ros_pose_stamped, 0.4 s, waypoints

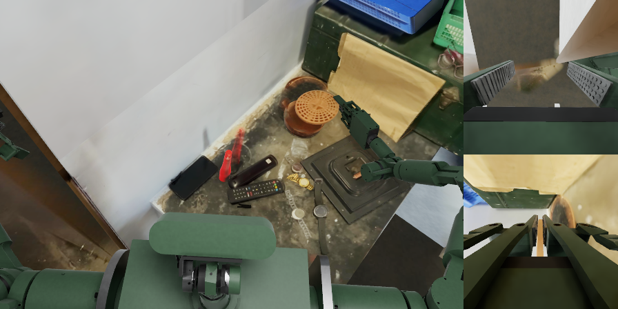R 780 -368 106, 91 37 -21, -19 -10 -98, 8. L 343 504 417, 30 -2 -95, -64 -74 -19, 85. Camera -123 -34 1145, 53 3 -85, 5 -100 0
right_pose: {position: {x: 0.7795, y: -0.3683, z: 0.1065}, orientation: {x: -0.651, y: 0.426, z: -0.357, w: 0.517}}
right_gripper: {position: 0.0080}
left_pose: {position: {x: 0.3428, y: 0.5037, z: 0.4171}, orientation: {x: -0.921, y: 0.357, z: -0.146, w: 0.048}}
left_gripper: {position: 0.0852}

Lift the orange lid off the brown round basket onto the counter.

right_pose: {position: {x: 0.6747, y: -0.5095, z: 0.0935}, orientation: {x: -0.673, y: 0.378, z: -0.362, w: 0.522}}
right_gripper: {position: 0.0020}
